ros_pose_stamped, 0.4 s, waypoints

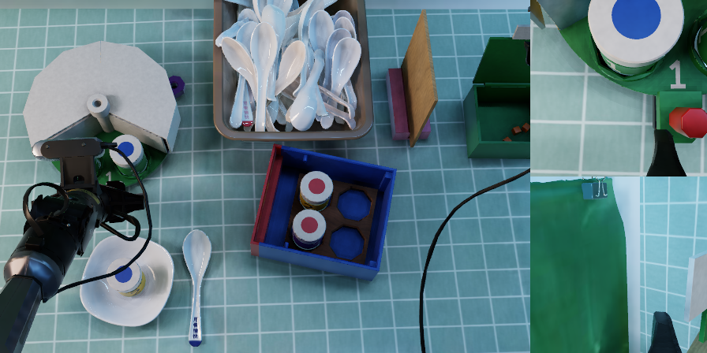R 546 -324 213, 57 -3 -82, -82 5 -57, 39. L 364 269 76, 44 3 -90, 6 -100 0, 37. Camera 53 40 1034, 33 0 -94, -1 -100 0
right_pose: {position: {x: 0.5457, y: -0.3238, z: 0.2128}, orientation: {x: -0.655, y: 0.694, z: -0.217, w: 0.206}}
right_gripper: {position: 0.0386}
left_pose: {position: {x: 0.3638, y: 0.2687, z: 0.0756}, orientation: {x: -0.973, y: -0.027, z: -0.227, w: 0.008}}
left_gripper: {position: 0.0371}

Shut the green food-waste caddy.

right_pose: {position: {x: 0.5426, y: -0.3271, z: 0.2147}, orientation: {x: -0.654, y: 0.696, z: -0.216, w: 0.201}}
right_gripper: {position: 0.0379}
left_pose: {position: {x: 0.3636, y: 0.2688, z: 0.0756}, orientation: {x: -0.973, y: -0.026, z: -0.228, w: 0.008}}
left_gripper: {position: 0.0375}
